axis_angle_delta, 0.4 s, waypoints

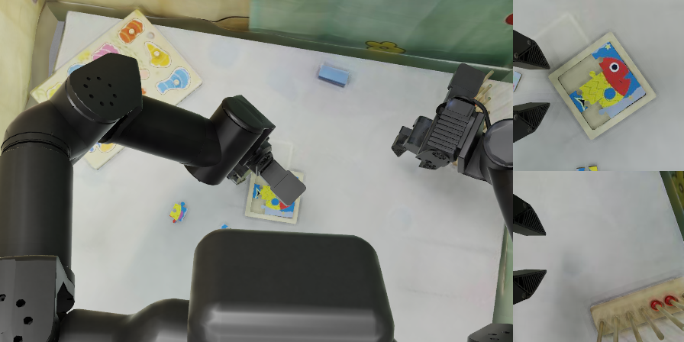R 365 -251 122, 0 0 -100, -34 -94 0, 41. L 313 62 43, -1 -2 -100, -80 60 0, 40. Camera 107 19 1331, 15 2 -99, 13 -99 0

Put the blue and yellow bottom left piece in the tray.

right position: 0.1 0.0 0.0; rotation: 0.65 -0.34 -0.68 0.1; gripper: 4.2
left position: 4.4 4.3 -1.6; rotation: 0.04 -0.03 -1.00 24.0; gripper: 4.2
